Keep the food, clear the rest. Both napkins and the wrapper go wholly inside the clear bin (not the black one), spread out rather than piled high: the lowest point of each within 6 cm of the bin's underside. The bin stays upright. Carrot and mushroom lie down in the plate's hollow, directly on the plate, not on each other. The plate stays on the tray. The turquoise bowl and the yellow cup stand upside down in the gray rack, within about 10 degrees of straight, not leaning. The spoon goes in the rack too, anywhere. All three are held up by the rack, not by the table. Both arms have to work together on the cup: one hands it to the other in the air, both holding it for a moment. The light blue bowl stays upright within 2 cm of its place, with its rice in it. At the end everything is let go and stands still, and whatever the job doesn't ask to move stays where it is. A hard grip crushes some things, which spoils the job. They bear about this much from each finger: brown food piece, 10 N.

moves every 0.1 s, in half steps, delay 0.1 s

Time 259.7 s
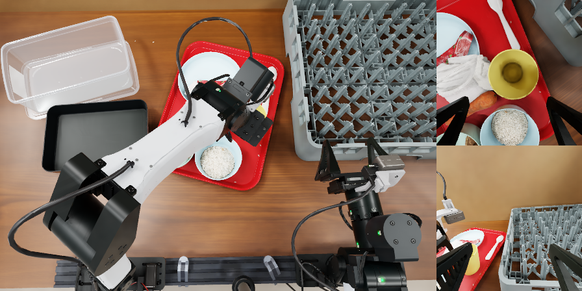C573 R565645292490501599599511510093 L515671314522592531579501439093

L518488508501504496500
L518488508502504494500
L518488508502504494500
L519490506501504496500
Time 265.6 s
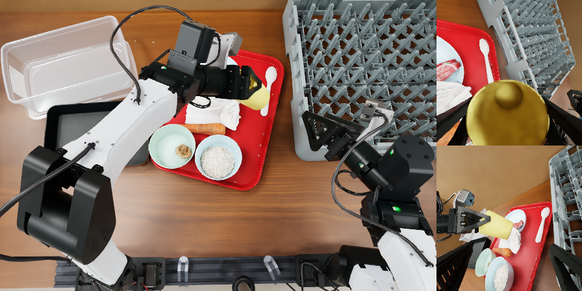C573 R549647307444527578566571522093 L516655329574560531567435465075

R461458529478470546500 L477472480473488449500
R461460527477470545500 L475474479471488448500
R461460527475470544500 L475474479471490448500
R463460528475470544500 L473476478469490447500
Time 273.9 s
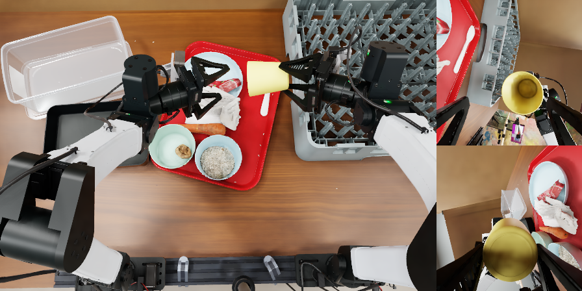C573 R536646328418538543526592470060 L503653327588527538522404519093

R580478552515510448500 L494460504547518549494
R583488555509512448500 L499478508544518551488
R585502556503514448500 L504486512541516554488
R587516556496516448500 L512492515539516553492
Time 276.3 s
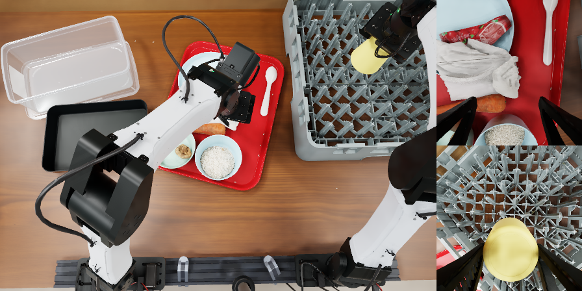C573 R593649350525591533574504433060 L507677322513595528597494476075

R508554509490508492500 L503494509508504513500
R504550508491506495500 L503492509507504511500
R502546507492506497500 L503490509506504508500
R500542506492506499500 L503488509506504506500
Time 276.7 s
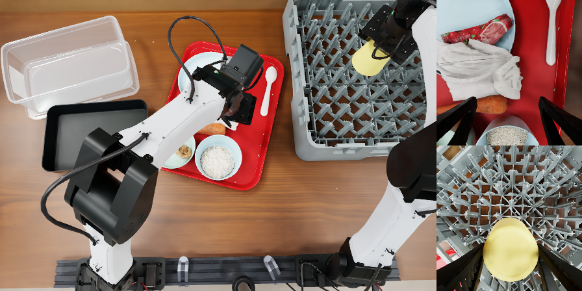C573 R594651350528591532574501432060 L507678323510595529597497476075

R500538506492506499500 L504488508504504506500
R499538508494506500500 L504488508504504506500
R499536508494504500500 L504492506504502506500
R498528506494504500500 L503496503
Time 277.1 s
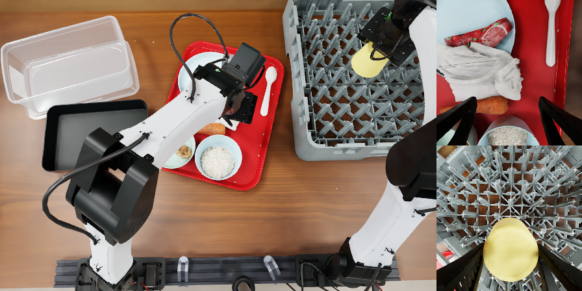C573 R594654350528591529573500431060 L508677323509595531597499474075

R501514504
R501500504
R501490503
R501488503
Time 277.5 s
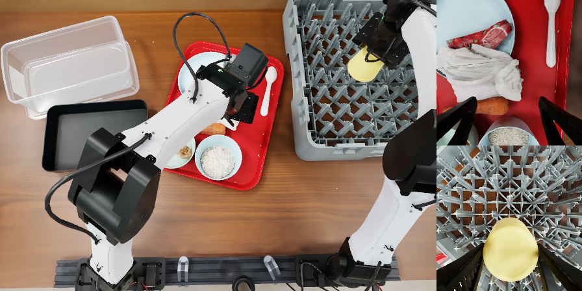C573 R594657351529592527572498430060 L508677324507595531597501474075

R501492503
R499494502
R499496502
hold
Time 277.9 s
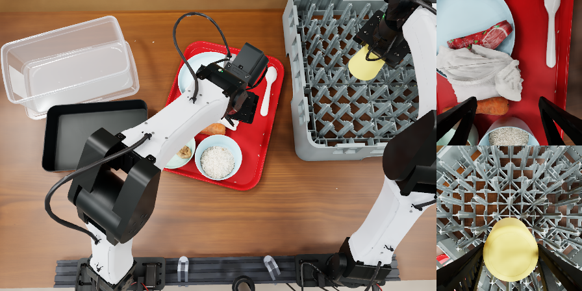C573 R594656351529592528572498430060 L508677324507595531597501474075

hold
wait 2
R503530503500500500506 L500528500
R508560509 L501556498499502497500
R506562500 L498556493
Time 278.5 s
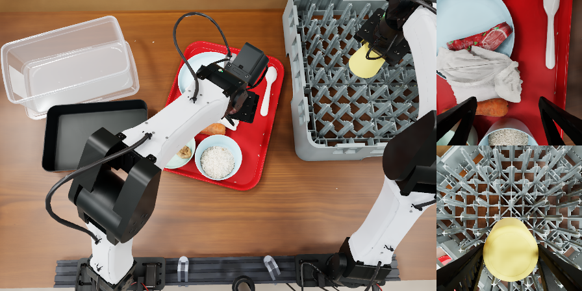C573 R595657354529590532572501430060 L509678326509593534597500474075

R505574485491500501500 L487566481492502504500
R504580489494500500500 L491562484493502502500
R505588485494500500500 L492560487
R505584485494500500500 L491562484493502502500
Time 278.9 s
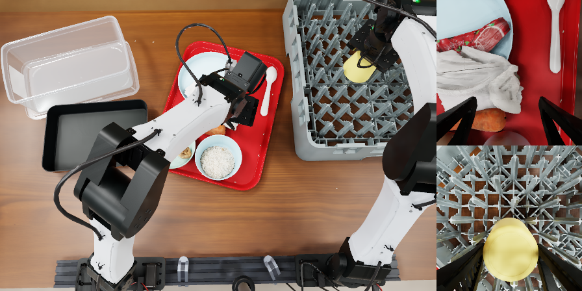C573 R595668354529591530572500430060 L509686325509594533597500474075

R503572484493500502500 L491556484493502502500
R503562484493500502500 L489548484495502503500
R503548484493500502500 L491532489
R503538484493498502500 L494520492
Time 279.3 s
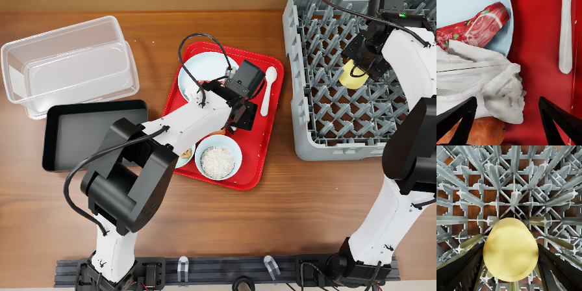C573 R595675353530591530572500430060 L509691325508594533596501474075

R505528485493500502500 L497508497
R503526484493498502500 L499500502
R503526486493498502520 L501496504498500499495
R503526486493498502520 L503494505499500497495
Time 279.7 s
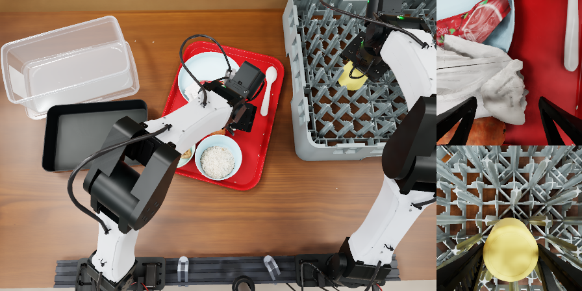C573 R595676353529591530572500430068 L509692325507595532596501473072

R499522489496498501512 L499500502498500499492
R501516492 L500502500498500499492
R502508494 L500502500499500497492
R501502498 L498502499499500497492
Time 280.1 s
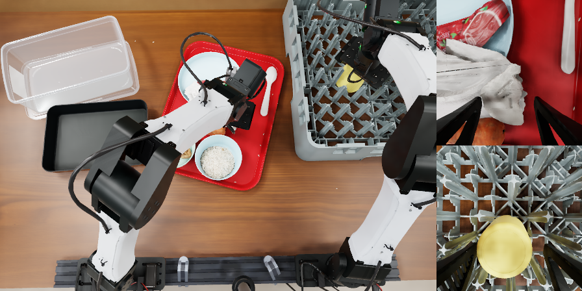C573 R594678352529591528572498431079 L509691325507595531596501473061

L500502500499500497492
L501502498498500499492
L501502498498500499492
L503502499500500500492
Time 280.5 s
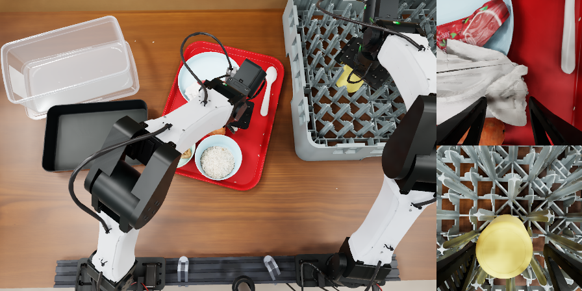C573 R594679352529591528572498431079 L509691325507595531596501473049

L501502498500500500492
L500502500500500500492
L498502499500500500495
L500500500500500500495
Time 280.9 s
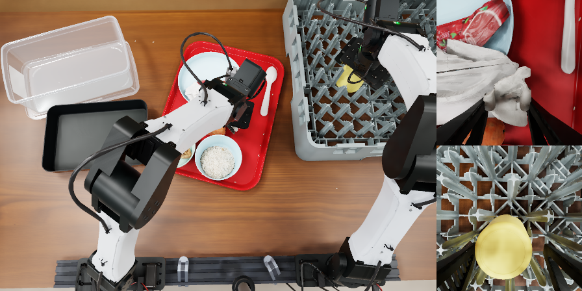C573 R595679351529591528572498431079 L509691325507595531596501473047

L506472506500500500506
L510444514
L517426525
R502458507 L515412524506500496500
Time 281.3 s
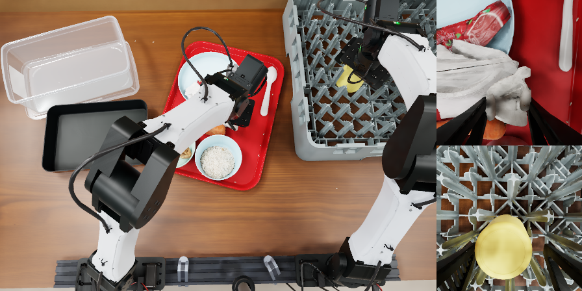C573 R595679351529591528572498431079 L510685326506595530596502473047

R504418514 L508410513
R504408525 L504436508
R506426534511500499500 L506456508506500496500
R501462515 L503472505504500495500
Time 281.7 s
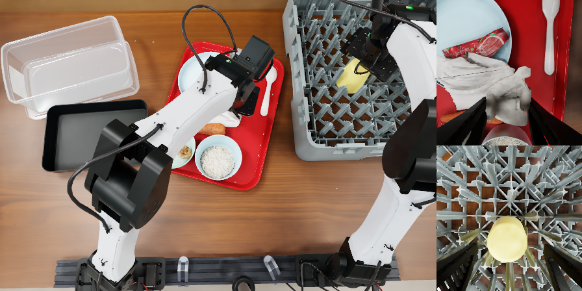C573 R595668352529592528572498431079 L510678328506595530596502474047

R501476509 L501474503
R501478511 L503474503
R501476511 L503474503
R502480513 L503474503
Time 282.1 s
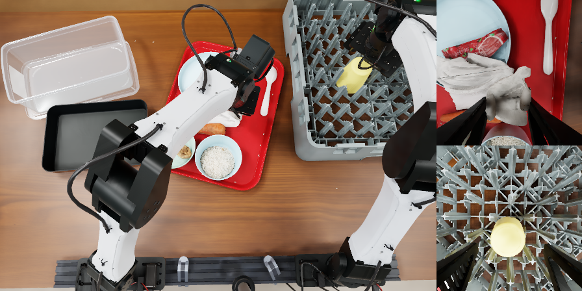C573 R595665352529592527572498431079 L511677327507595529596502473047

R502484513 L501478503
R501490511 L501480503
R501494509 L501482503
R501494509 L501484503
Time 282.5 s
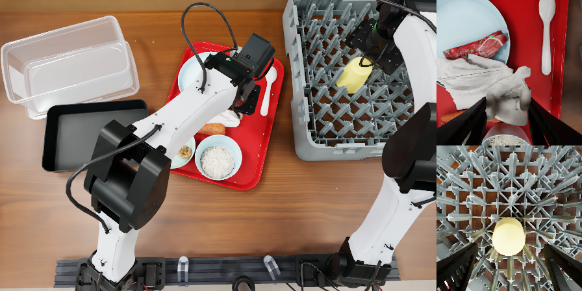C573 R595664353529592528572498431079 L511676328507595530596501473047

R501494509 L500492500
R500494506
R501496504
R501496503
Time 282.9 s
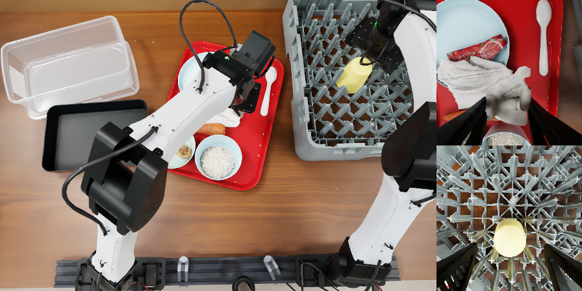C573 R595664353529592528572499431079 L511674328508595531596500473047

hold
hold
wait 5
R472492497502494501495 L472496509501496503500
R443484494503488499495 L444490521502490501500
